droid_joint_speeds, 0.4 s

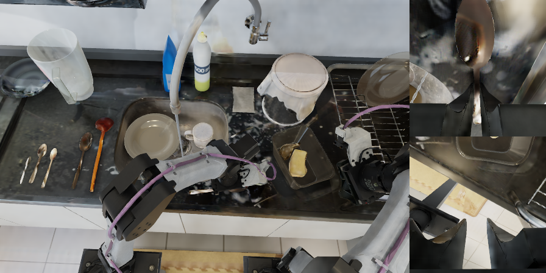R joints -40 74 81 -89 -23 -69, 179 -335 217, 35 22 -91, 50 -87 -2, 25. L joints -49 113 75 -44 7 32, 236 -42 15, 1 -19 -98, -99 -15 1, 7. Camera -32 0 849, 48 1 -88, 4 -100 1

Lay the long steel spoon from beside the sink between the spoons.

[0.00, 0.00, 0.00, 0.00, 0.00, 0.00, 0.71, -0.01, -0.37, -0.01, 0.00, -0.01, 0.00, 1.00]
